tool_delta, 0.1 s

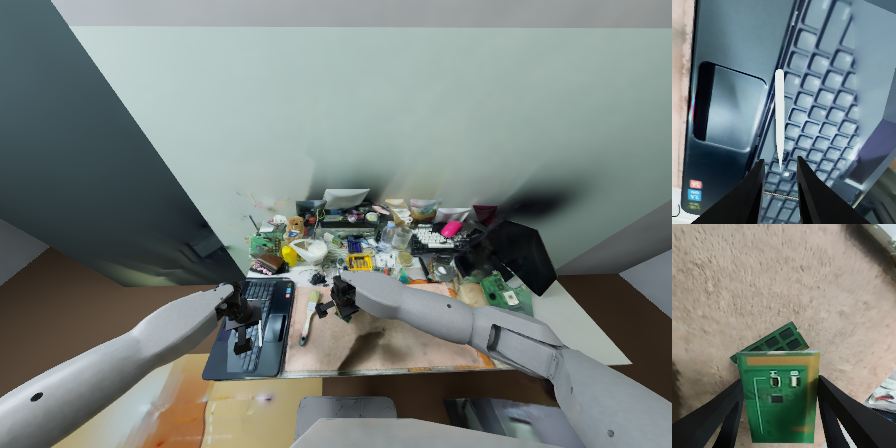R 32 750 267, 0 100 0, -43 0 90, 53. L -282 703 200, 1 100 -1, -95 0 -31, 24. Base. Camera 801, 0 72 69, 100 0 0

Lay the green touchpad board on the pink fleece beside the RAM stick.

R521482500500499493489 L500500500500500500501 B500500500
